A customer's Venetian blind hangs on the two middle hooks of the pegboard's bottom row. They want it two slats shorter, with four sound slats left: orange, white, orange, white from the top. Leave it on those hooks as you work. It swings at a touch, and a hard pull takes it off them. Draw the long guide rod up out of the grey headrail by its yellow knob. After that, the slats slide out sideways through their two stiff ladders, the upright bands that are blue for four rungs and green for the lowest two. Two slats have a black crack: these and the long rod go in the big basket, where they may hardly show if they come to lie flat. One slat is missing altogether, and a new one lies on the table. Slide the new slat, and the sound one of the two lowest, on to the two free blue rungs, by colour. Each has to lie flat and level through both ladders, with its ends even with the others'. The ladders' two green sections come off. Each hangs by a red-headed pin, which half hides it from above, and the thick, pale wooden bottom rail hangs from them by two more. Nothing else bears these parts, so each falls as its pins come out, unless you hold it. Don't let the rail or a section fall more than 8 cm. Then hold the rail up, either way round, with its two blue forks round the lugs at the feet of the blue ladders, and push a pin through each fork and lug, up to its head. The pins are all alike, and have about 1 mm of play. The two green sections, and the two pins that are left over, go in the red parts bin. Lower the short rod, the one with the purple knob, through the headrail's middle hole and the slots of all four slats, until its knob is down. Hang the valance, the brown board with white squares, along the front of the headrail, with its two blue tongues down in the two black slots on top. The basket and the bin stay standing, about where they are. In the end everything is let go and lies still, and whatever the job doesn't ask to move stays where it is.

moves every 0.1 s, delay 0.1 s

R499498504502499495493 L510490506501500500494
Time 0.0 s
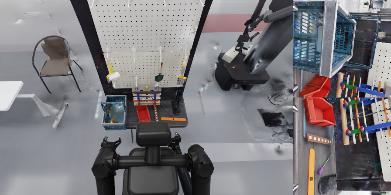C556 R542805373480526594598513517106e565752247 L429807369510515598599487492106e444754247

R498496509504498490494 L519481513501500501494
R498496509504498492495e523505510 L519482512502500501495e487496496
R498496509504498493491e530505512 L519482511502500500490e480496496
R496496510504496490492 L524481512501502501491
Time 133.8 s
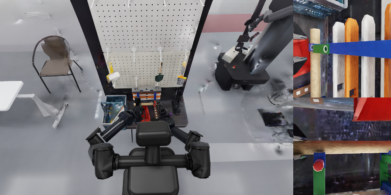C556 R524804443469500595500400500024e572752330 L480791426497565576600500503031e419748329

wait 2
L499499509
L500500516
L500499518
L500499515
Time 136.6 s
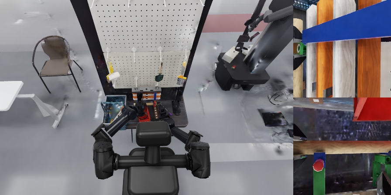C556 R524804443469500595500400500024e572752330 L485791437496564576600501504018e426747335

L507501476
L503504470
L502505469
L499514472497501500490
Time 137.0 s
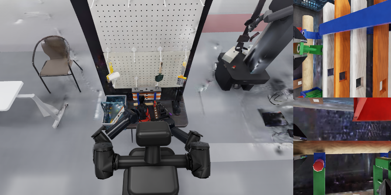C556 R524804443469500595500400500024e572752330 L487790427496564577600500504018e425749331

L497524474495503500490
L495534486493503500490
L494538495492504500490
L493538501493503501490
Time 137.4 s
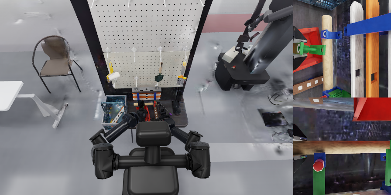C556 R524804443469500595500400500024e572752330 L486802421500570571600500500018e424751328

L496521501496502501490e505502500
L502518500
L506519500498500500490
L506523497497500501490
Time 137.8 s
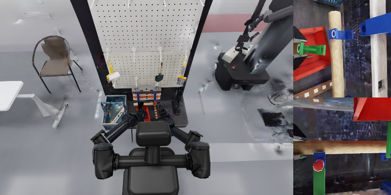C556 R524804443469500595500400500024e572752330 L485811422500573568600501498018e426752328

L506517498498500501490
L504513499
L503508500
L503507500499500501490
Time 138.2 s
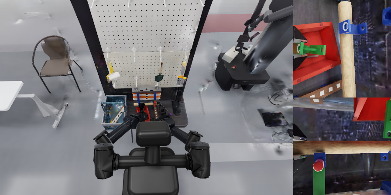C556 R524804443469500595500400500024e572752330 L487816422499574567600502498018e429752328

L503507500
L504507499
L503508499
L504508499499501500490
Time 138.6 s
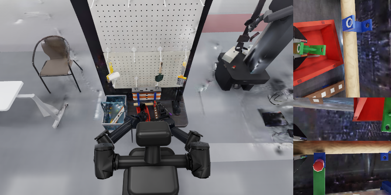C556 R524804443469500595500400500024e572752330 L488819422499574567600503498018e431753329

L503507499
L502503499499500501514
L501501500500500500511
L502500500500500500509
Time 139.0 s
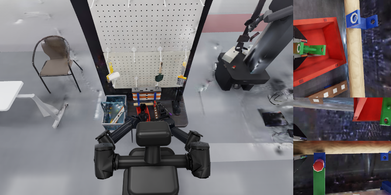C556 R524804443469500595500400500024e572752330 L488820422498575566600504498026e432753329

hold
hold
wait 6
L495484500501500498500
L491469500502500497500
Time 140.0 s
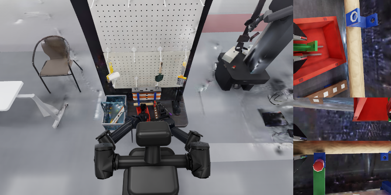C556 R524804443469500595500400500024e572752330 L489819421499575566600503498027e430752329

L489456503504499493500
L494452502504499488500
L501457502504498485500
L505465502503497483500
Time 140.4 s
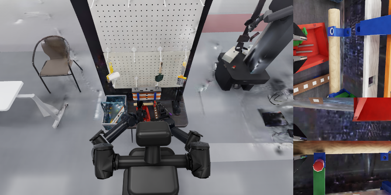C556 R524804443469500595500400500024e572752330 L487800423509571570599488499027e423752326

L513476497502497482500
L515482495503497482500
L521492489502498482500
L524498486502498482500
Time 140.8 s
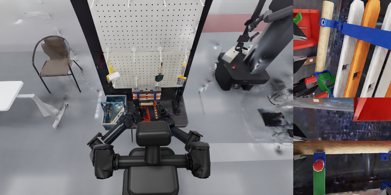C556 R524804443469500595500400500024e572752330 L494792422524563574593463501027e422754320

L529504482501498482500e515518472
L530507480501497482500e519518470
L531509482501497481500
L528510486501498483500
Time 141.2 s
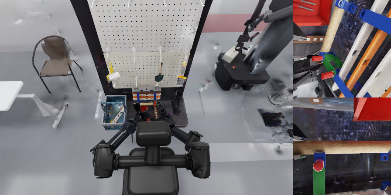C556 R524804443469500595500400500024e572752330 L506792416537552577580440502027e427760312

L519510491500499489500
L511507502500499495500
L505504511
L504501514500499498500
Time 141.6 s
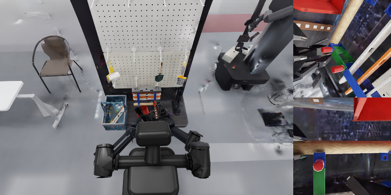C556 R524804443469500595500400500024e572752330 L512796416541548578574432503027e432762309

L503499513
L502499511501500498500e499496512
L502499509e497495512
L501501508
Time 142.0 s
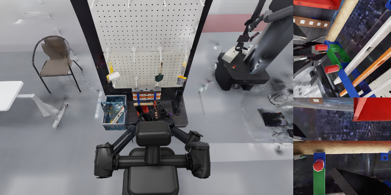C556 R524804443469500595500400500024e572752330 L513796420542546578572430503027e434761313

L501501508500500499500
L502500508
L501499506
L500498503
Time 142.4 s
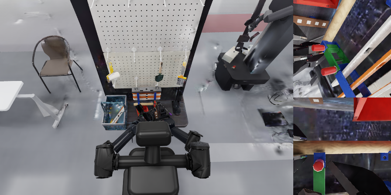C556 R524804443469500595500400500024e572752330 L514796422542546578571430503027e434760315

Le496498504
Le496498503
L498500501
L498501501
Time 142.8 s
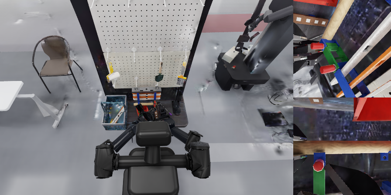C556 R524804443469500595500400500024e572752330 L514796423543546578571430503027e434760316

hold
hold
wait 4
L500501508
L500501513501499500500
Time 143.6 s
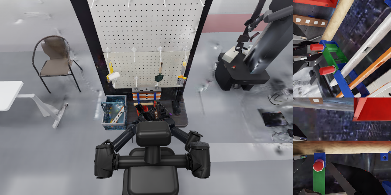C556 R524804443469500595500400500024e572752330 L513797423542546578571430503027e434760317

L501500515
L502499512
L501499509
L501498508e498495511
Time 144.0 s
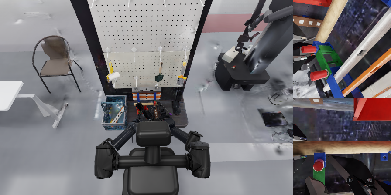C556 R524804443469500595500400500024e572752330 L513797428542545579571430503027e436759320

L501499508e498494512
L500499509
L501500508
L501500506
